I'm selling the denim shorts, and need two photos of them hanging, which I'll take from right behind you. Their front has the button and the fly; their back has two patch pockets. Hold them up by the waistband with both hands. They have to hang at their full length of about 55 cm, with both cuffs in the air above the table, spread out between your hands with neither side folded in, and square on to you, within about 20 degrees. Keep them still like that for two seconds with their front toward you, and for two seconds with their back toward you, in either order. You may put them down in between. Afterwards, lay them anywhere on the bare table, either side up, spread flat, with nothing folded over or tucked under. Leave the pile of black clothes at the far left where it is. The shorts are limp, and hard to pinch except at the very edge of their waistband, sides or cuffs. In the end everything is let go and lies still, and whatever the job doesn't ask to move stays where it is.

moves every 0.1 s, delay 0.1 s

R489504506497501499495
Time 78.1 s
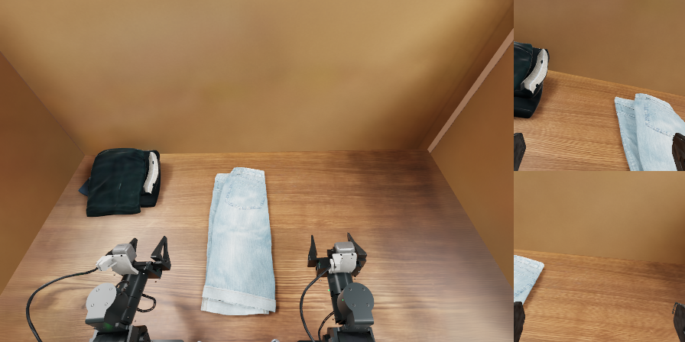C552 R542662319501502600600491499093 L419663321509504600597475492093

R477507512494501498495
R472512516491504497489
R478511518491509496491
R481505518493512496500
R481497520494513497491
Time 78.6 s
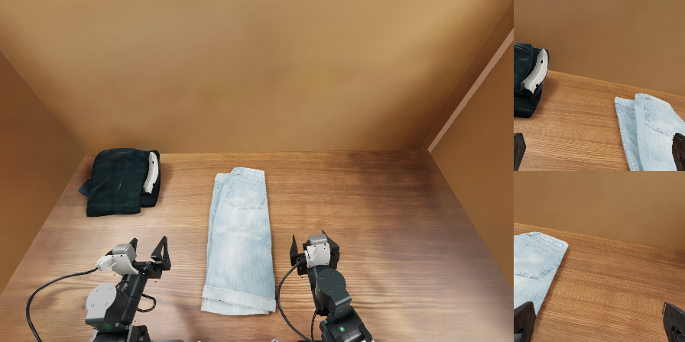C552 R526671325495518598599486508080 L419663321509504600597475492093

R478492521496512498491
R476491523497511500500
R485488516500509502500
R482487517500508502491
R475489519499507502491
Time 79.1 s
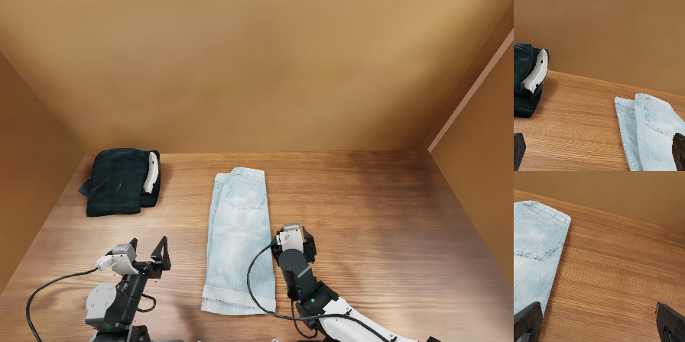C552 R517675332504530595598479503067 L419663321509504600597475492093

R466494522496506501500
R478493516499506502500
R477492516499506502491
R472494518497506501491
R463497522496505501500
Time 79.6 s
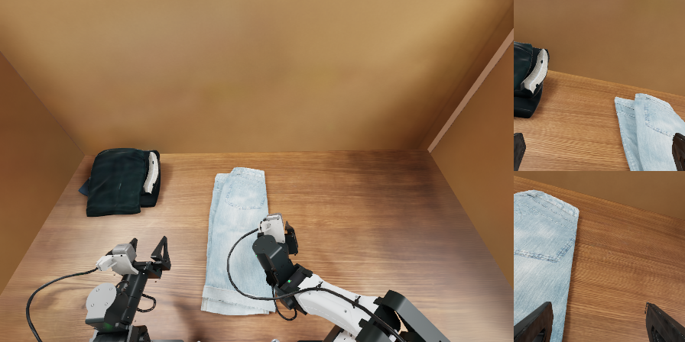C552 R505679339508540591597475502055 L419663321509504600597475492093

R473492517500505503500
R474493517499505503492
R470496518497505501492
R461498522496504501500
R471494517499504502500
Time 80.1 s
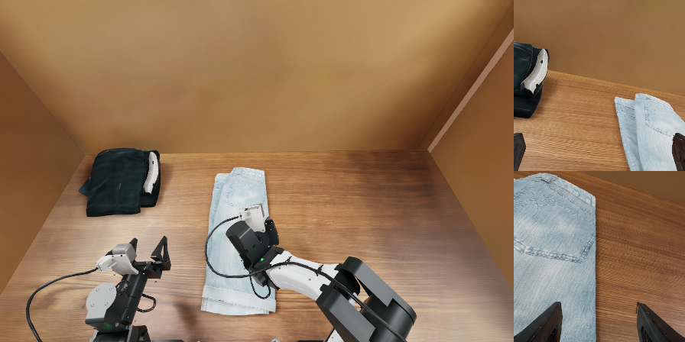C552 R494683346513550586596471503047 L419663321509504600597475492093

R471494517499504502495
R468496518497504501495
R459500522496504500500
R470497516499503502500
R469497517499503503500
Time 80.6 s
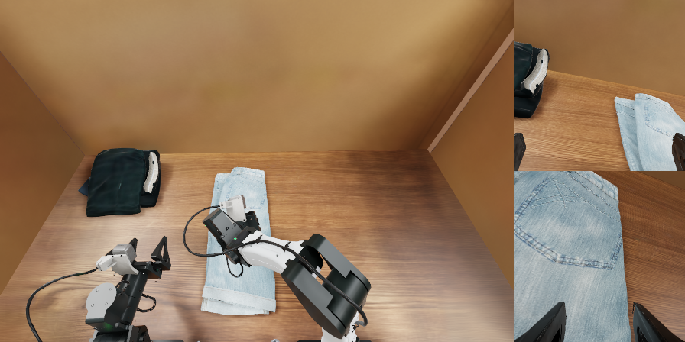C552 R482686352517557580595469503043 L419663321509504600597475492093

R466498518497504501500
R457501522495503501500
R467500515498502502500
R467500515498502503500
R467500515497502501500
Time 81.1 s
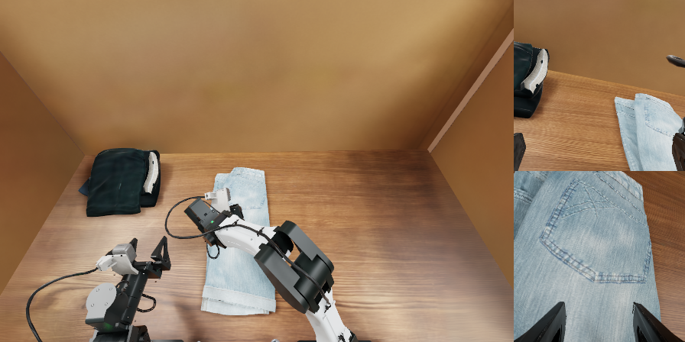C552 R473689358522564574594465503043 L419663321509504600597475492093

R464501516497502502500
R468502513497502502500
R476500509499502503500
R478498509500501503500
R481498507500501502500
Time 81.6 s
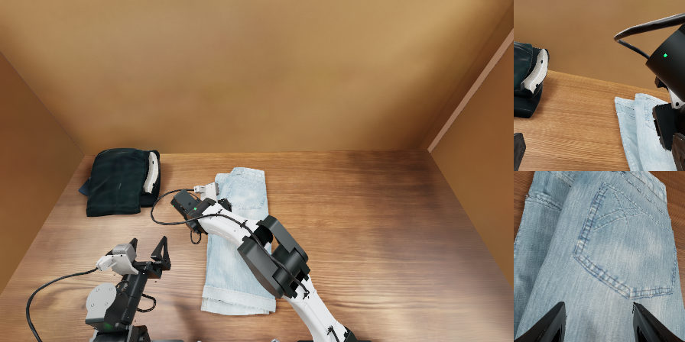C552 R464692363524569568593464503043 L419663321509504600597475492093

R481499507
R483500506500501501500
R484500505
R484499505500501501500
R484499505
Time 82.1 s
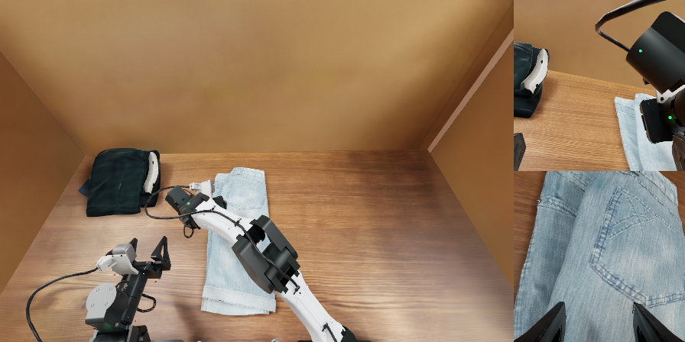C552 R460693366525571566593463503043 L419663321509504600597475492093

R485499504
R488499503
R491498501
R493497501
R493497501
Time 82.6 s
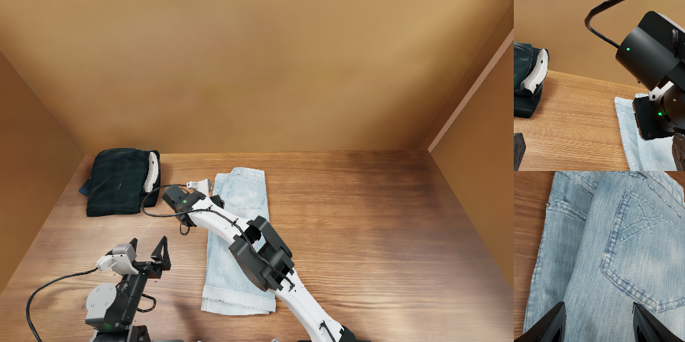C552 R458693367525571566593464503043 L419663321509504600597475492093

R493497501
R495498500
R498499500
hold
hold
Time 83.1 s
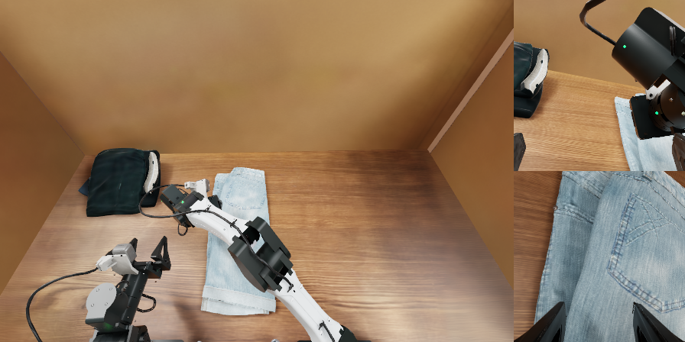C552 R456693367524571566594465503043 L419663321509504600597475492093

R501499501
R501498501
R501498501
hold
hold
hold
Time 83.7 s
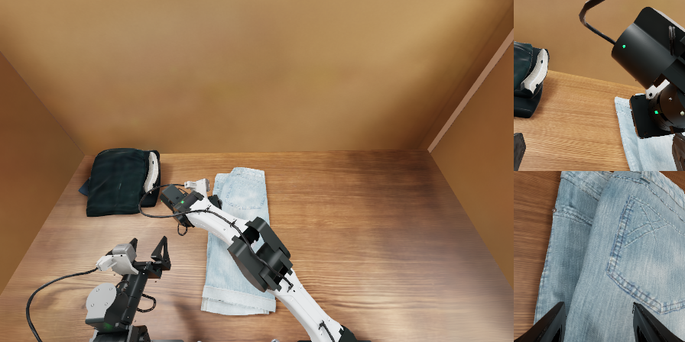C552 R456693367525570567594465502043 L419663321509504600597475492093

R501507506
R501512510
R501515513
R501511511
R502508512
R503505514
R504505514
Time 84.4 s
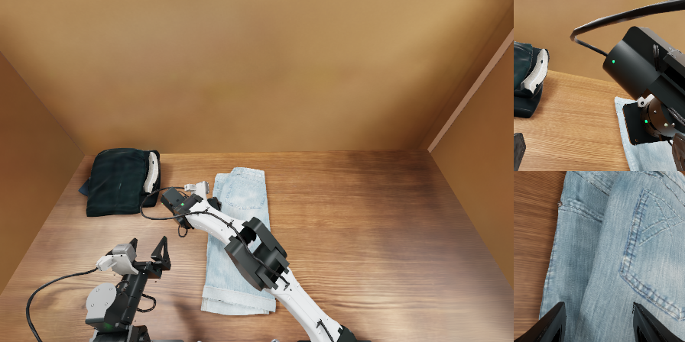C552 R455697369524570567593464503043 L419663321509504600597475492093

R505507514
R505507513
R504507513
R504506513
R504504511
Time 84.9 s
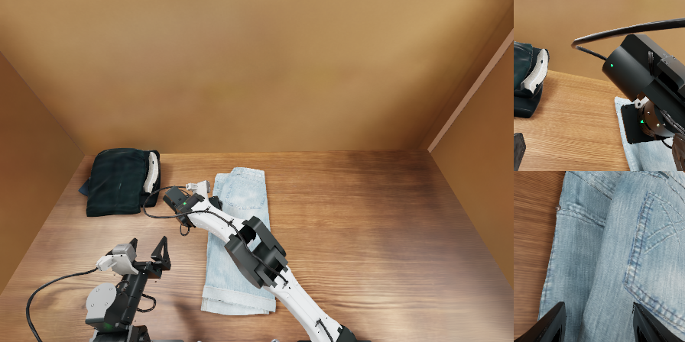C552 R455700371525570567593464503043 L419663321509504600597475492093

R504502509
R503501508
R503501507
R503501507
R503501507
R503502505
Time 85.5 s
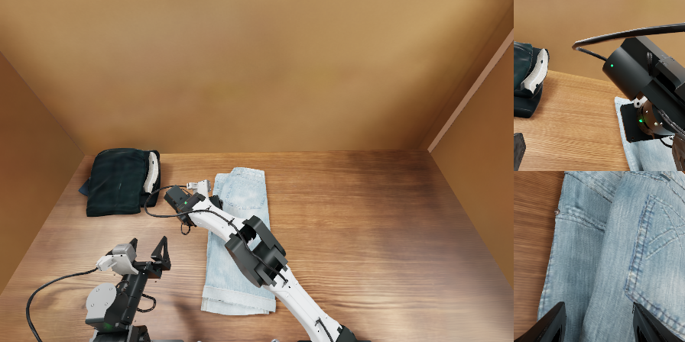C552 R456700373525570567593464503043 L419663321509504600597475492093

R502502503
hold
hold
hold
hold
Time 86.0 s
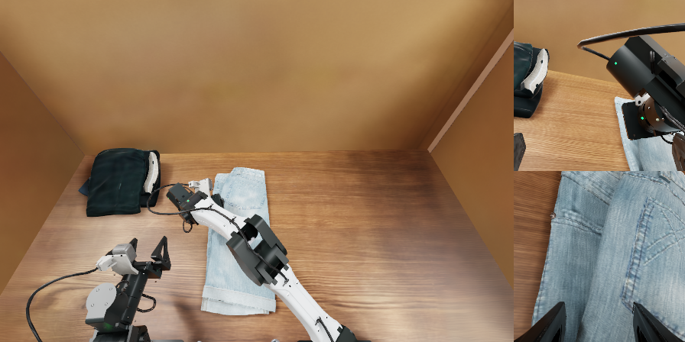C552 R456701374524570567594465503043 L419663321509504600597475492093

hold
R502506501
R503511502
R505514502
R508519499497500497500
R508521498496500497500
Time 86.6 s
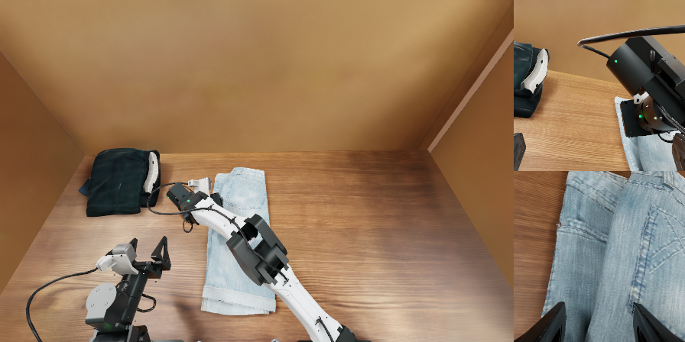C552 R456701375523569568594467503043 L419663321509504600597475492093

R507520497497500497500
R506516497498500498500
R506516497498500498500
R506516497498500498500
R507514496497500497500
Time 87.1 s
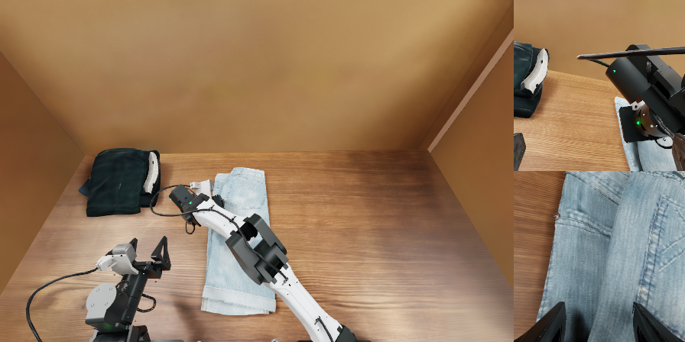C552 R456705376522570568594467503043 L419663321509504600597475492093

R507513496497500497500
R507513496497500497500
R507513496497500497500
R507513496497501497500
R507513496497501497500
R507512496497501497500
R506510496498501498500
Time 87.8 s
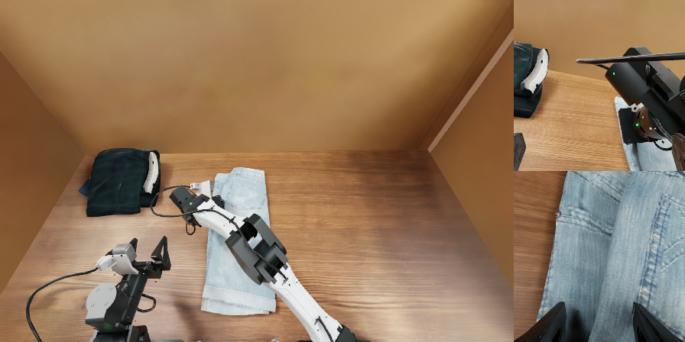C552 R456706375522570568594467503043 L419663321509504600597475492093

R505508497
R504506498
R503504499
R503503499
R502503499
R502503500
R501502500
R501502500
R501502500
R501502500
R501502500
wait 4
